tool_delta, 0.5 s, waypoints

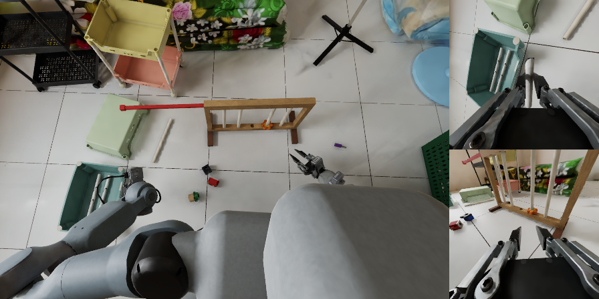R 324 1085 295, -62 34 71, 75 0 66, 33. L -399 1057 144, -45 86 24, 89 39 24, 15. Camera 1201, 0 96 28, 100 0 0

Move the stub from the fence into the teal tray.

R500500500500500500501 L460388591494490506485
